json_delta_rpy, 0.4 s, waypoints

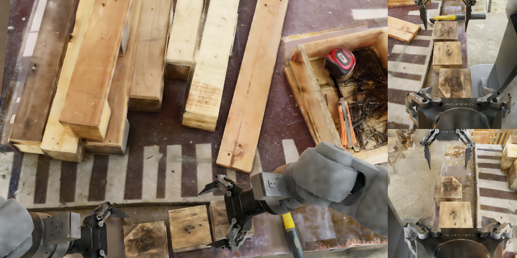R 260 9 111, -3 67 -74, 100 5 0, 102. L 231 158 103, 1 -57 -82, -100 -3 0, 102. Camera 98 44 979, 39 -4 -92, -10 -99 0

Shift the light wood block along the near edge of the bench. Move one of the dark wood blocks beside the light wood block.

{"right": {"position": {"x": -1.8, "y": 24.3, "z": -66.8}, "rotation": {"roll": -0.1, "pitch": 0.0, "yaw": 0.1}}, "left": {"position": {"x": 2.0, "y": -20.6, "z": -67.9}, "rotation": {"roll": 0.0, "pitch": -0.1, "yaw": -0.8}}}
